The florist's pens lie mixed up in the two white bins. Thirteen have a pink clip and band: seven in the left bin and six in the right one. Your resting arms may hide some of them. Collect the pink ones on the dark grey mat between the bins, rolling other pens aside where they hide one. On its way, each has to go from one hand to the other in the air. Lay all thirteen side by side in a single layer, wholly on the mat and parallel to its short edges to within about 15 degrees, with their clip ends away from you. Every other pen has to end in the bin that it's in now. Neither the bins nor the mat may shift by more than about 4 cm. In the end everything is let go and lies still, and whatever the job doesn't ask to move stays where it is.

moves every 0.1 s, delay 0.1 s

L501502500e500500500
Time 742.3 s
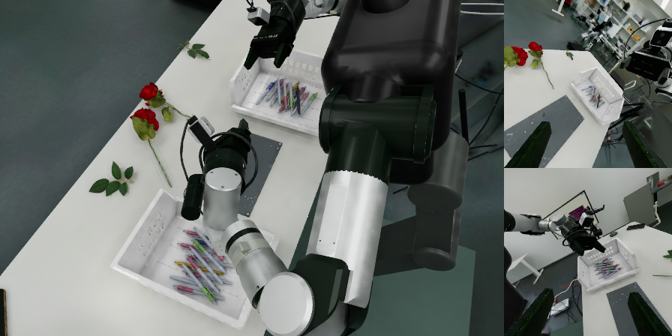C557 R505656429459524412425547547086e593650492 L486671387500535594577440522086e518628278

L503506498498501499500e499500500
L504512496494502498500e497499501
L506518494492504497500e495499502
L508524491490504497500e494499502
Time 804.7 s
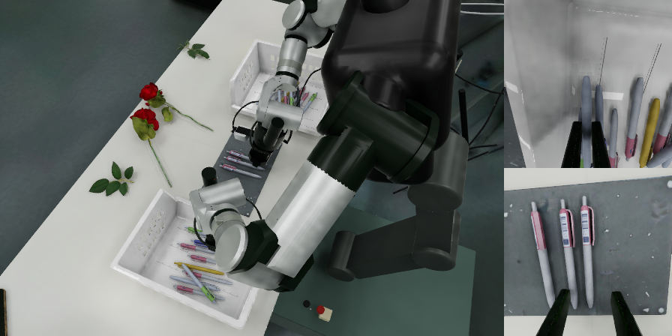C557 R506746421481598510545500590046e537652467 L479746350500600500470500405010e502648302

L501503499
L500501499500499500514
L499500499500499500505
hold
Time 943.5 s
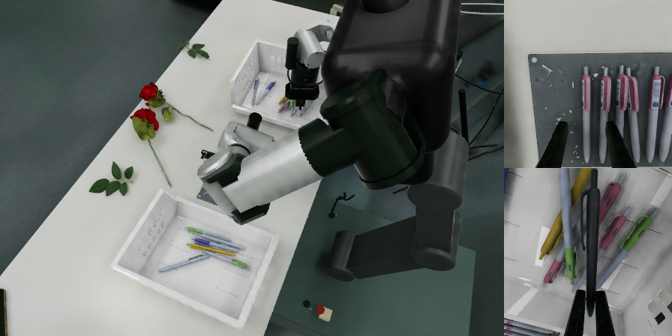C557 R542740476500600500600500496010e601653486 L485745397481598508538500592044e490650339

L498498500
L498499500
L498499500
L498499500
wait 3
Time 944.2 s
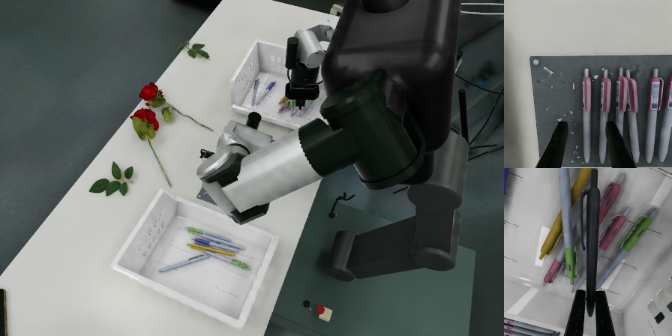C557 R542740476500600500600500496010e600653486 L485745397481598508538500592044e490650339

hold
R492502503500503500492e494503500
R473505510501510501492e478509498
R451505514501518501492e459515496
R439502512500522501492e447515494
R440499507500519501492e448511494
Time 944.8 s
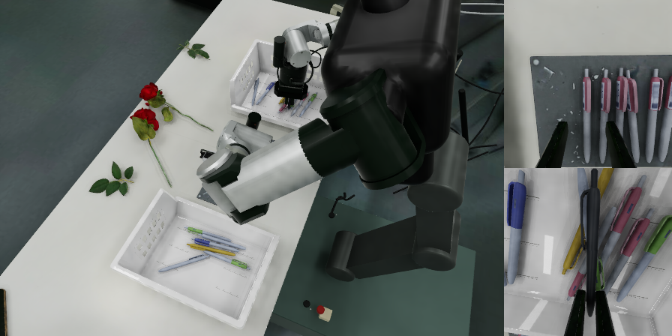C557 R530742481501600501597499476010e590657485 L485745397481598508538500592044e490650339

R458497502499512501492e463505495
R481498499499505501492e483502497
R496500499
hold
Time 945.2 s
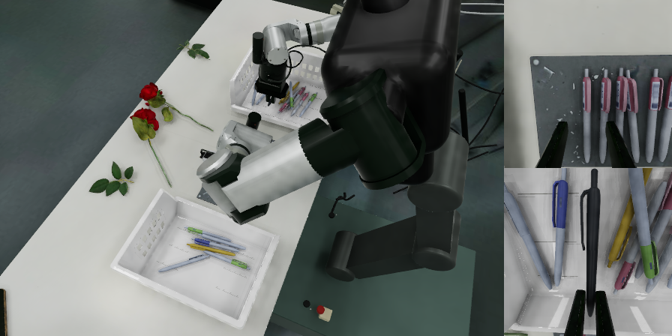C557 R516741482500600500592500462010e578659484 L485745397481598508538500592044e490650339

hold
hold
R499506500
R499511501
R500511500
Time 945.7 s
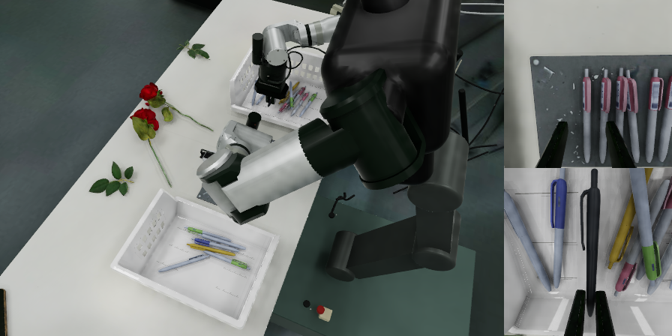C557 R516743482500600500592500461010e577659483 L485745397481598508538500592044e490650339

R500510499
R500509499
R499509499
R499506500
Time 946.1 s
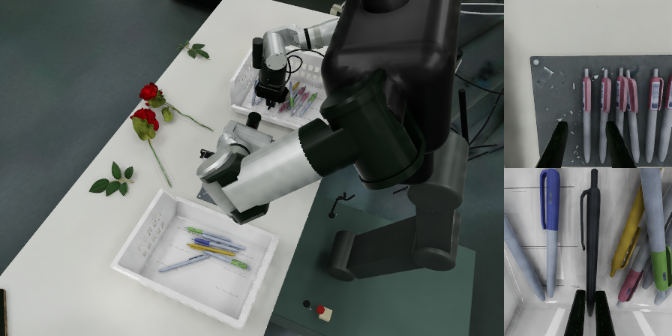C557 R516747482500600500592500461010e576660482 L485745397481598508538500592044e490650339

R499502499500499500514
R499500500500499500509
R500500500500500500505
hold
